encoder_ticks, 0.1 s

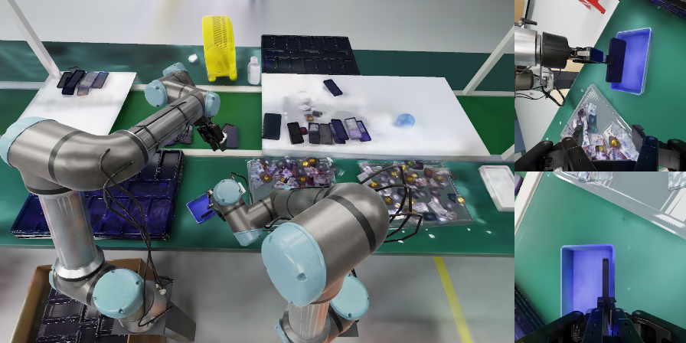R joints 125 -78 133 -168 -89 -92, 337 95 64, 30 23 -93, -74 -56 -38, 8. L joints 69 -67 87 -89 -128 32, 509 83 208, -47 -47 -74, 53 53 -67, 67. Camera -161 -42 1039, 57 -2 -82, 1 -100 3
3466,1162,3567,137,1034,1004,8,2835,1284,3032,1033,597,2407,67

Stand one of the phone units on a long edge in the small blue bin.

3465,1169,3571,126,1034,1003,21,2835,1284,3032,1033,597,2407,67
